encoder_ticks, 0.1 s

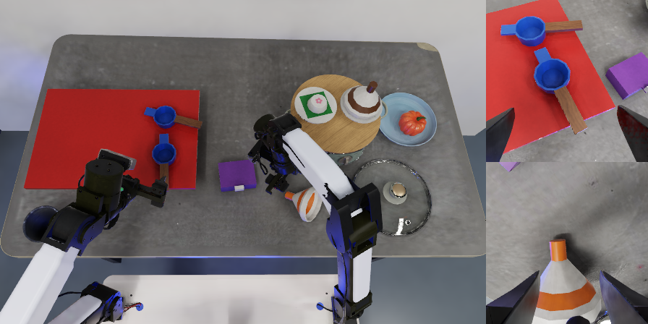R joints 29 117 99 -82 9 -23, 321 -162 89, -13 -23 -96, 80 -60 4, 50. L joints -22 58 60 -45 -1 -1, 282 196 241, 66 -25 -71, -35 -94 0, 87. Camera -1 -3 993, 38 -3 -92, -1 -100 3
2373,3383,3179,1114,2146,1781,50,1797,2708,2732,1535,2031,2037,87

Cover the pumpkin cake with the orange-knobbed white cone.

2382,3397,3176,1104,2147,1767,50,1797,2708,2732,1535,2031,2037,88
